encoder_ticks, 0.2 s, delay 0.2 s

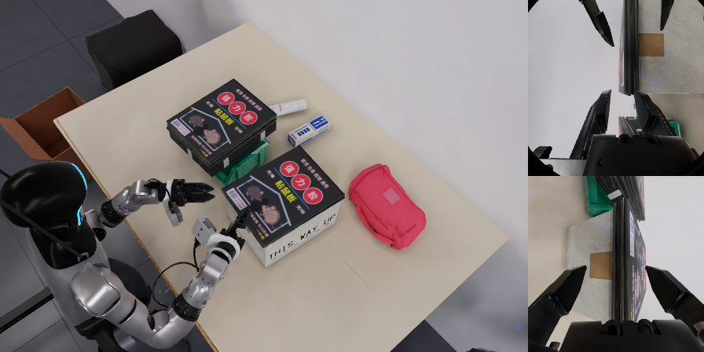R joints -28 -31 -12 -18 -32 -6 66, 347 -122 146, 73 55 -40, 48 -1 87, 81. L joints -22 -3 -12 -26 80 -14 -34, 327 -15 164, 82 -57 -2, -1 1 -100, 32. Camera 90 -581 1151, 32 45 -84, 82 -58 0
1724,1692,1916,1838,1686,1978,2802,81,1795,2018,1914,1753,2961,1883,1665,32

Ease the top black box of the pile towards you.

1705,1668,1905,1893,1695,1954,2800,82,1760,2006,1886,1798,2970,1901,1684,33
